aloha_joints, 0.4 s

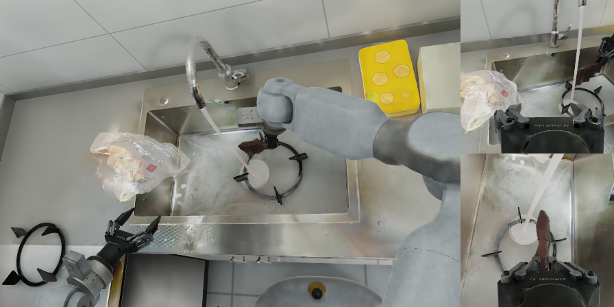R joints 7 73 -69 72 29 -37 -42, 528 53 195, 9 34 -94, 99 5 12, 12. L joints 138 -63 -74 -136 -39 24 19, 303 341 331, 79 -21 -57, -25 -97 0, 86. Camera 140 -212 1169, 33 34 -88, 4 -94 -35
[2.406, -1.100, -1.283, -2.380, -0.682, 0.421, 0.333, 0.84, 0.114, 1.270, -1.200, 1.261, 0.507, -0.641, -0.734, 0.12]

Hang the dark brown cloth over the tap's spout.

[2.429, -1.081, -1.265, -2.384, -0.699, 0.373, 0.296, 0.83, 0.233, 1.227, -1.222, 1.352, 0.581, -0.668, -0.762, 0.00]
